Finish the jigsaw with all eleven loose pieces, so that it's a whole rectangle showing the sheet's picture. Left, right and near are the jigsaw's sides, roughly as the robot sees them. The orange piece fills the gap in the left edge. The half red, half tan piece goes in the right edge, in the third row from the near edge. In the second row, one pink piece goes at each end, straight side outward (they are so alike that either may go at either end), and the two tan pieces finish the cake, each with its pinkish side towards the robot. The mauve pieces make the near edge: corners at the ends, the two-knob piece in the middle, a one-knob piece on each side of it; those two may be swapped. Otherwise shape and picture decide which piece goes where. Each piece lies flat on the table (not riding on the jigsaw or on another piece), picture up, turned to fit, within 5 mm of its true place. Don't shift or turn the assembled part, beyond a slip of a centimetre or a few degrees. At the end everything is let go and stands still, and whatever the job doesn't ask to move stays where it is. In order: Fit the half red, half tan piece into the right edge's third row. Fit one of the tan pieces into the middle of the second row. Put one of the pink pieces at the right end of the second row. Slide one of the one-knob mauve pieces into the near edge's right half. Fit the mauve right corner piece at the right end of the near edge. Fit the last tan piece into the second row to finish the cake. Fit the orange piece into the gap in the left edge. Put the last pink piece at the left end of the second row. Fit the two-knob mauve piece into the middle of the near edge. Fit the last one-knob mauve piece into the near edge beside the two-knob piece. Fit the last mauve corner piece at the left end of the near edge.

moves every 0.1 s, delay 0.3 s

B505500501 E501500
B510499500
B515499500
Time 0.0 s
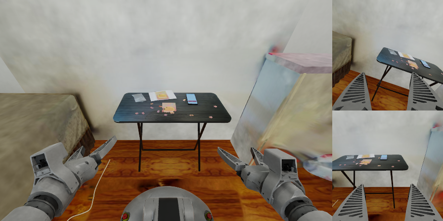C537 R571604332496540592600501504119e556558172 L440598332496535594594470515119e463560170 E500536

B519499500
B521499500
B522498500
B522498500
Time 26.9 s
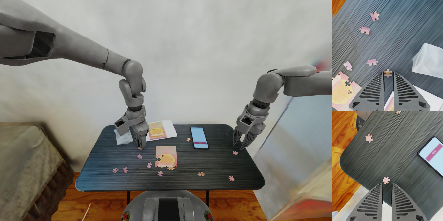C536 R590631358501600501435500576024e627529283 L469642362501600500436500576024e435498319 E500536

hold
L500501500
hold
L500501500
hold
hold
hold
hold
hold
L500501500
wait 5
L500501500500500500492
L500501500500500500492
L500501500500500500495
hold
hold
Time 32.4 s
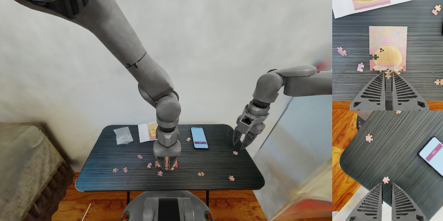C536 R590631358501600501435500576024e627529283 L502640334500600499600500501017e467481309 E500536

hold
hold
hold
hold
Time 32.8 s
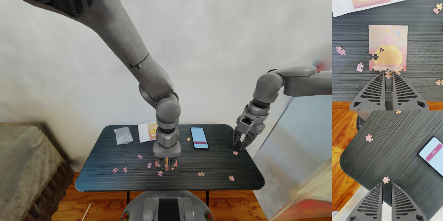C536 R590631358501600501435500576024e627529283 L502641333500600499600500501017e469481309 E500536

hold
hold
L498500501
L497499500
L498499500
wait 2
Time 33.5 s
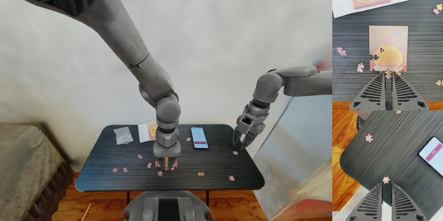C536 R590631358501600501435500576024e627529283 L502641334500600500600500501017e469481308 E500536

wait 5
L500500500500501500515
L500500500500500500515
L500500500500499500509
hold
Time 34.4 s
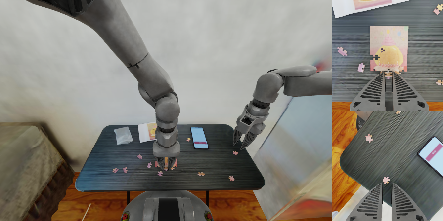C536 R590631358501600501435500576024e627529283 L501641333500600500600500501023e469481308 E500536

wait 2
R500503500500505500500 L500497501500500500500
R500505499500510500500 L500494500501501500500
R498513497500523501500 L492493501500498501494
R498520495500534501500 L484494504500495500494
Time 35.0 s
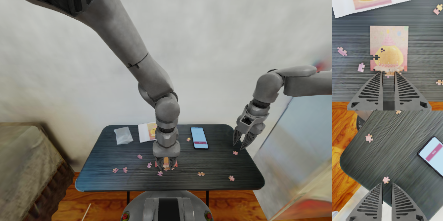C536 R590631358501600501437500578024e627530283 L501640334500600500600500501031e469480308 E500536

R500517494499528500500e499498503 L462493509500487500500
R501512495499518500500e498495505 L445491512500481500500e473486498
R499502504501508500500 L439490515501479499500e467486498
R499501502 L441490516501479499500
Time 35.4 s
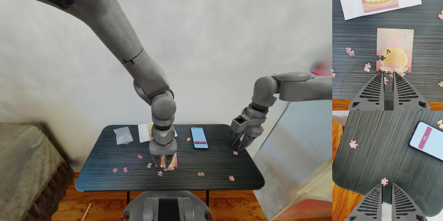C536 R590638356501600500469500595024e628530282 L493638335499600499600501510024e464477307 E500536

R498503499 L442491515500478499500
R499504498 L442491515500478499500
R499505498e498492504 L442491514500479499500e445499495
R499506498e498490505 L442491516501479499500e440502493
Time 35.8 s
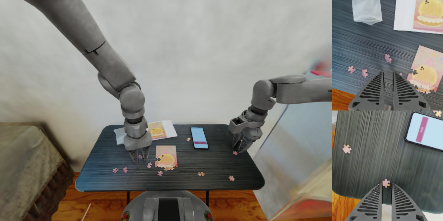C536 R590638358501600501475499597024e627529283 L466635340499600500592501540024e450474306 E500536

R499498506 L439493517501478499500
R498499503 L439493518501478499500
L457494514501484499500e458508489
L474497509500490499500e466509490
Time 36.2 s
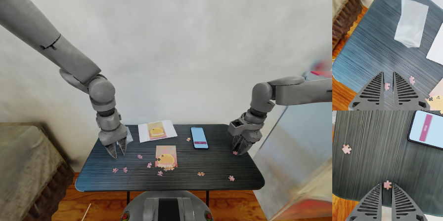C536 R590640357501600501476499597024e627527284 L441632345499600499576501565024e431474304 E500536

Re499494503 L488499506501495500500
Re499494503 L496500504
R499497504
hold
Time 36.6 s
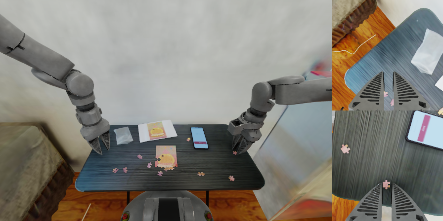C536 R590641356501600500476500597024e627527284 L428631348500600499563501577024e419476301 E500536

hold
hold
hold
hold
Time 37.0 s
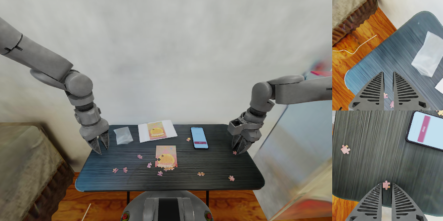C536 R590640357501600501475499597024e627526285 L428631348499600500563501577024e418476300 E500536

hold
hold
R501501500
R501502499
R501503499
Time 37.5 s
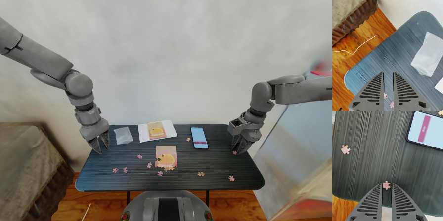C536 R590640357501600501476499597024e627525285 L428631349499600500564501577024e418476300 E500536

R500504499
R500504499e498495504
R500504498e498494504
R500499502
R500500502
R500501501
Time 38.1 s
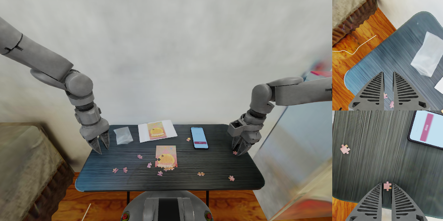C536 R590642356501600500476500597024e626525285 L428631349499600500564501577024e418476300 E500536

hold
hold
hold
hold
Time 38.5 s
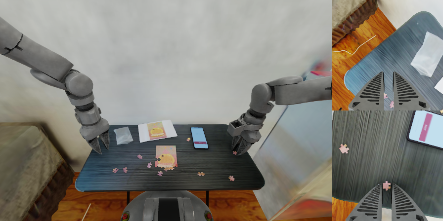C536 R590642357501600501476499597024e626524286 L428631349499600500564501577024e418476300 E500536

hold
R500501499499499500500
R500501499
R500501500
R501501499
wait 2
R500500499
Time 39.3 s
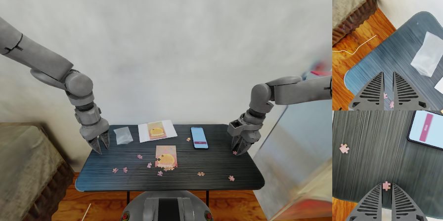C536 R590642357501600500475500597024e626524286 L428631349499600500564501577024e418476300 E500536

hold
R501500500500500500492
R501500500500500500492
hold
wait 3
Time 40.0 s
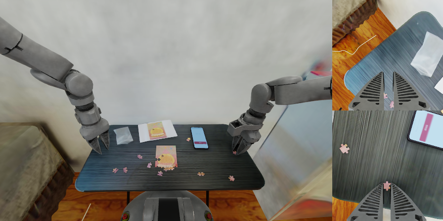C536 R590642357501600500475500597017e626524286 L428631349499600500564501577024e418476300 E500536

hold
hold
hold
hold
R500501500
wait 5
R500501500500500500508
R500500500500500500508
R500499499500500500506
R500498499
R501497499
R500497499
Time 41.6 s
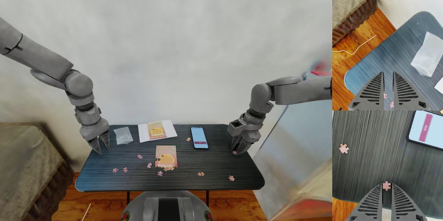C536 R590642357500600501475499597023e626524286 L428631349499600500564501577024e418476300 E500536

R500498500
Re499495503
Re499495503
R498497503
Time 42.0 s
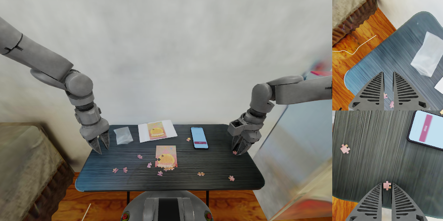C536 R590641357500600500475500597024e626524286 L428631349499600500564501577024e418476300 E500536

R498498501
hold
hold
hold
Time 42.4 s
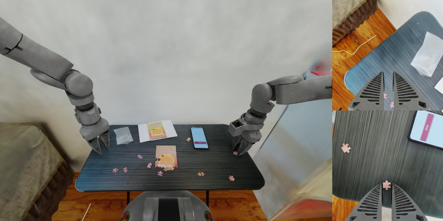C536 R591641356501600500475500597024e626523286 L428631349499600500564501577024e418476300 E500536

hold
hold
hold
hold
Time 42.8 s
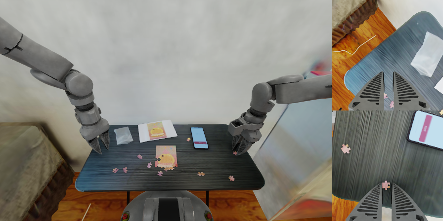C536 R590640357500600500475500597024e626523286 L428631349499600500564501577024e418476300 E500536

hold
R501501499
hold
R500501499
hold
R501501499
hold
R501501499
hold
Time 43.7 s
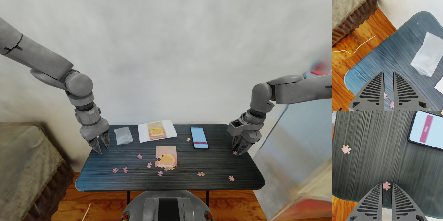C536 R590641356500600500475500597024e626522286 L428631349499600500564501577024e418476300 E500536

R501502500e499496503
R501502501e498496503
hold
R499501501
hold
R499502499
R499501499
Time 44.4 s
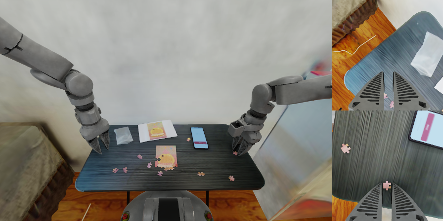C536 R591642356501600501475500597024e626522286 L428631349499600500564501577024e418476300 E500536

hold
hold
hold
hold
hold
R500502499
R500502499
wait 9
R500500499
R500500499500500500491
R500501499500500500491
R500501501500500500495
R500499501
hold
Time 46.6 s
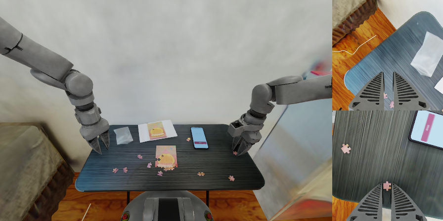C536 R590642356500600500475500597017e626522286 L428631349499600500564501577024e418476300 E500536

hold
hold
hold
hold
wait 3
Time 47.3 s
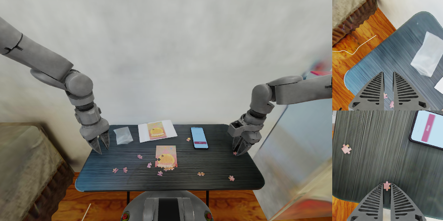C536 R590642356500600500475500597017e626521286 L428631349499600500564501577024e418476300 E500536

R501496501
R501492500
R493492499500496499500
R485495497500492499500
R466497491500483500500
R450497487500475500500
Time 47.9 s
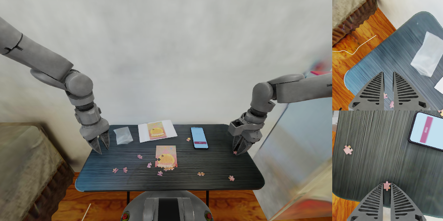C536 R589639356500600500473500596017e626520287 L428631349499600500564501577024e418476300 E500536

R441498484500471500500
R440498486501471500500
R439499485500471500500
R439500483500470500500
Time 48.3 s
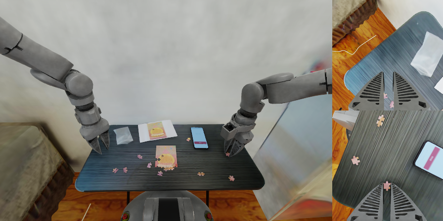C536 R572638351501600500447501585017e622518292 L428631349499600500564501577024e418476300 E500536

R440501483500470500500e475502529
R439502482499471501500e472505530
R442505478498471500500
R442504480499471499500
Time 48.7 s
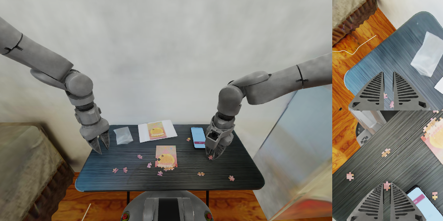C536 R548636346501600502418499557017e613515303 L428631349499600500564501577024e418476300 E500536

R441503482500471500500
R441503482500471500500
R457503486499478500500
R472504490499486500500
